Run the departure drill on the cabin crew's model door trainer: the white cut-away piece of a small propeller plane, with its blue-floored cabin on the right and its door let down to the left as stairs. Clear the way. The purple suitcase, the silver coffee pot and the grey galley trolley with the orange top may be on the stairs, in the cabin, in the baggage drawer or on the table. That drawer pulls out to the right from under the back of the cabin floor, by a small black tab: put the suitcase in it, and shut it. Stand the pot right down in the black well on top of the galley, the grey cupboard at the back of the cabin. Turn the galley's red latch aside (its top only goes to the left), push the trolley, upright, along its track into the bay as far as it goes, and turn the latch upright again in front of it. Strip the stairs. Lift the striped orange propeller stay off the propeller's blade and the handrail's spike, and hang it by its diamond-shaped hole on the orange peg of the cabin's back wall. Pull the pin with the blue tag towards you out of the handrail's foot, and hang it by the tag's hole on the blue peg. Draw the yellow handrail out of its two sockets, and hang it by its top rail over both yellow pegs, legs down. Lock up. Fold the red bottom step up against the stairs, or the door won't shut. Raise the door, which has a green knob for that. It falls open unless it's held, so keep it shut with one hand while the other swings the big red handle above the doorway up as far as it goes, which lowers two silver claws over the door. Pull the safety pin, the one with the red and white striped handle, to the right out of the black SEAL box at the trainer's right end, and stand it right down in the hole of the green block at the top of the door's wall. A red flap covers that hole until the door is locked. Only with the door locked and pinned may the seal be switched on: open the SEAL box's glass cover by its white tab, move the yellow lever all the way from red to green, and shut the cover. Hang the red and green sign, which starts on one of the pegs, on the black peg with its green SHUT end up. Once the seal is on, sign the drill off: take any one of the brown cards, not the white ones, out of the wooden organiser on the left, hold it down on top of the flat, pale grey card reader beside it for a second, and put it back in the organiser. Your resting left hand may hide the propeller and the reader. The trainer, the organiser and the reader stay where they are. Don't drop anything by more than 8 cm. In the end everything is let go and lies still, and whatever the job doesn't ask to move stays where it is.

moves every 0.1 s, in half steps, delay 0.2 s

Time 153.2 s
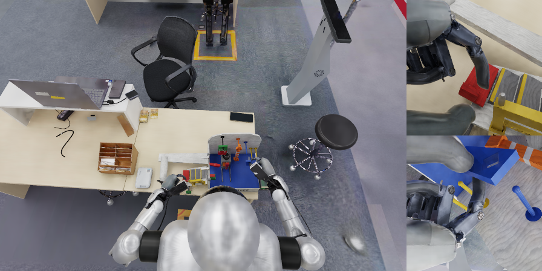C561 R558779360423558526519481596005e604775263 L470807344572568511504512401024e409775260

R496502516496492499498e513492526
R490502545486480500498e534474573
R500496557486480498498e540466586
R513488540497492495498e525478550
R508492515
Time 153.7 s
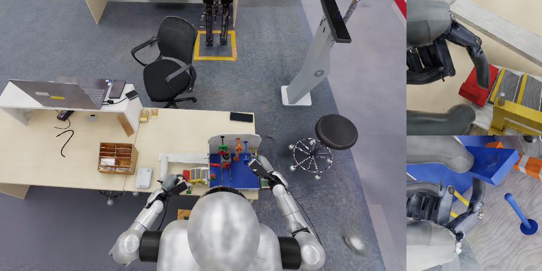C561 R556780366420558513509489599005e607773268 L470807344572568511504512401024e409775260

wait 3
R502500502
R501500506
R501500510502500498498
R501500506
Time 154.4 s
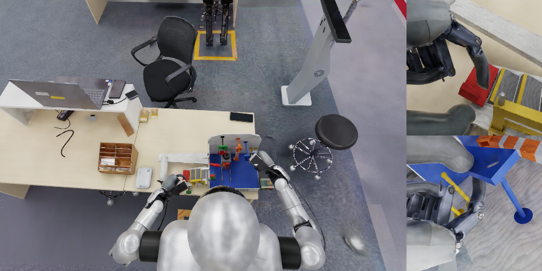C561 R557780368421559513508489599005e609771273 L470807344572568511504512401024e409775260

R499498506
R499498508
R499498510
R499498510
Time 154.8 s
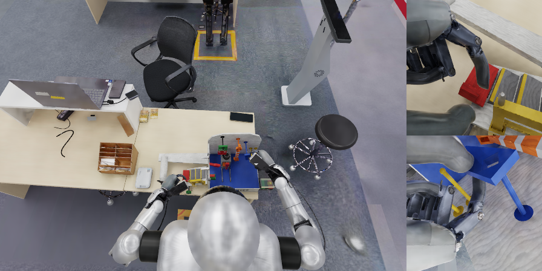C561 R557780370421560514508488599005e609771275 L470807344572568511504512401024e409775260

R499498510
R499500510
R499500510
R499500510
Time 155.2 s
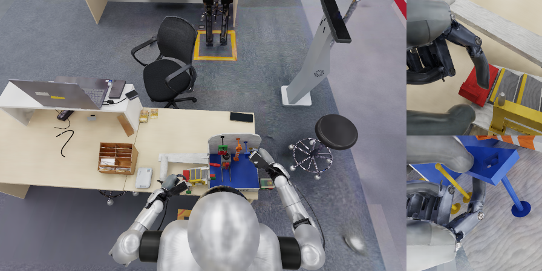C561 R557779372421560514508488599005e608771276 L470807344572568511504512401024e409775260

R499500510
R499500510
R499498508
R499500506
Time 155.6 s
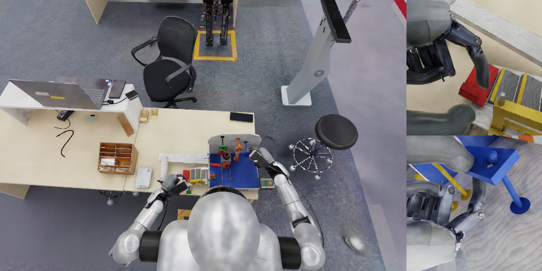C561 R557780373421560514508488599005e608770278 L470807344572568511504512401024e409775260

R497504506
R497506506
R499504504
hold
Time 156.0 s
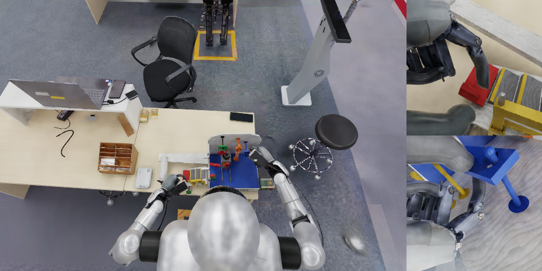C561 R557780375421560513507488599005e607770279 L470807344572568511504512401024e409775260

hold
hold
R500502500500502500525
R500502500500502500525
R498500500500500502516
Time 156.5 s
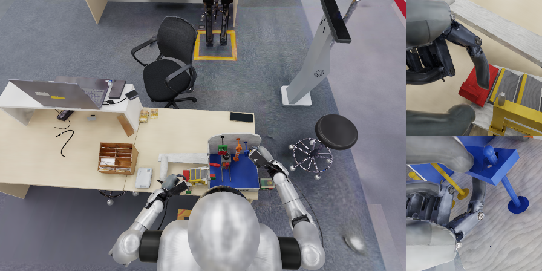C561 R557780375421560514508487599008e607770279 L470807344572568511504512401024e409775260

R498500500500500502505
hold
hold
hold
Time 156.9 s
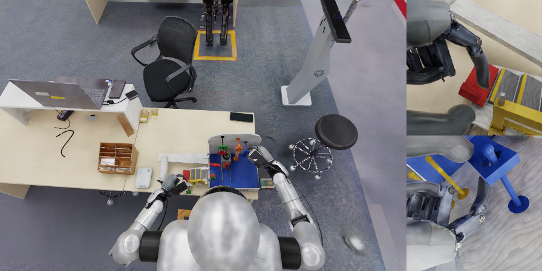C561 R557780375421559514508488599022e607770279 L470807344572568511504512401024e409775260

R510494497
R521490495
R529488492
R529490492
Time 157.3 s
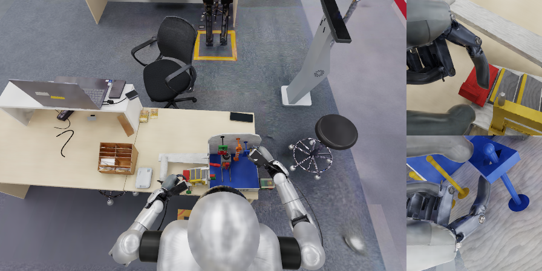C561 R559779374420559514508488599022e608770278 L470807344572568511504512401024e409775260

R527492492
R515458476506512501500
R506426460512524504500
R487410448515528506506
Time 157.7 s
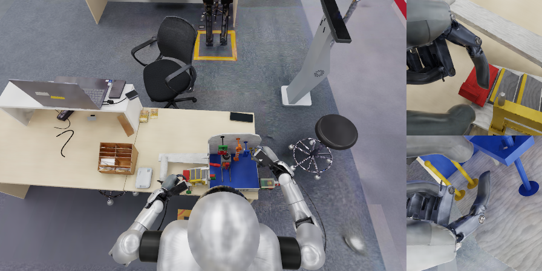C561 R563774372421558518512486598022e610770275 L470807344572568511504512401024e409775260

R478410444513528508506
R479446465507516507505
R490486486
hold
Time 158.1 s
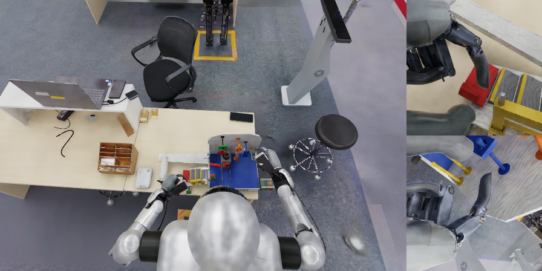C561 R561758363423553537530478593026e609773267 L470807344572568511504512401024e409775260

hold
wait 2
R453478477504488503500e488504502
R371432429507468507500e461514507
R357416413511462510500e451516507
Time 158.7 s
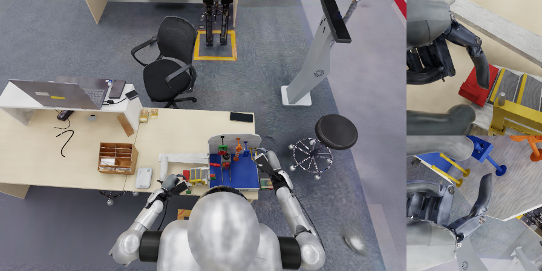C561 R558757362423552536528478593027e606774266 L470807344572568511504512401024e409775260

R426444451509480507500e469508506
R485484490
hold
hold
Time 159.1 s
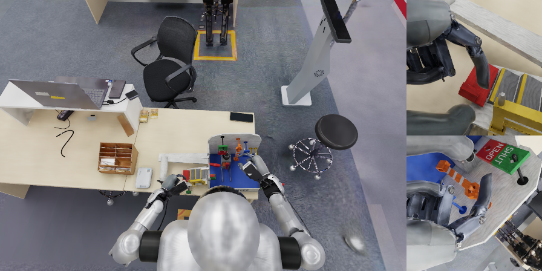C561 R540747351416548524514475596027e601776266 L470807344572568511504512401024e410775260

hold
L506502501
L510504501
L514506502
L512506504
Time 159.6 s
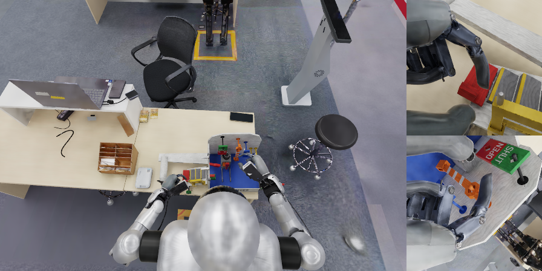C561 R540747351416548524514475596027e601776267 L471807344572568511504512401025e410775260

L510506503
L510504501
L506502501
L506502501
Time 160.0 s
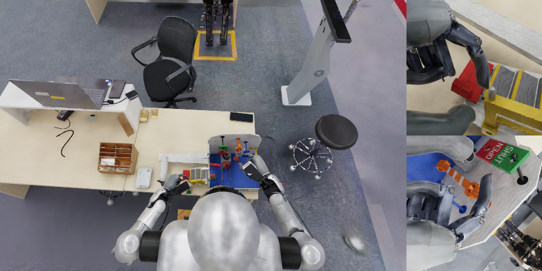C561 R540746351416548524514475596027e601776267 L473808345572568511504512401025e412776261

L506502501
L508500499
L508500501
L508500501
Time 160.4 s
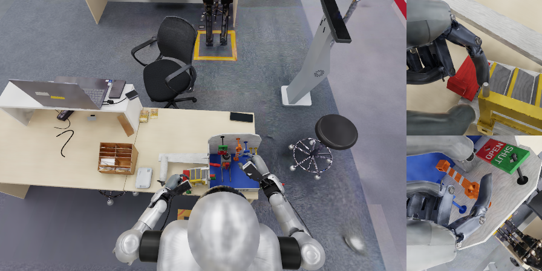C561 R540746351416548524514475596027e601776267 L475809345572568511504512401025e413776261

L508500501
L508500499
L508500499
L508500501
